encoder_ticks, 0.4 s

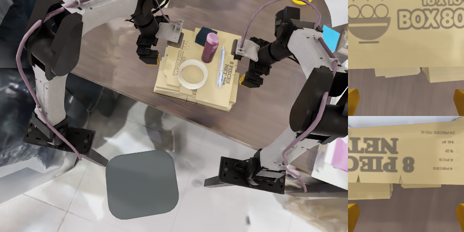R joints 4 104 73 -56 -21 -84, 332 -226 79, 3 37 -93, 100 -2 2, 94. L joints -29 117 90 -55 20 63, 339 58 78, -4 -36 -93, -100 7 2, 94. Camera -113 -23 867, 28 -1 -96, 19 -98 6
2091,3230,2877,1410,1805,1087,94,1715,3378,3077,1418,2278,2767,94

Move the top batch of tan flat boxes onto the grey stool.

2108,3204,2833,1416,1806,1124,94,1695,3377,3071,1435,2271,2737,94
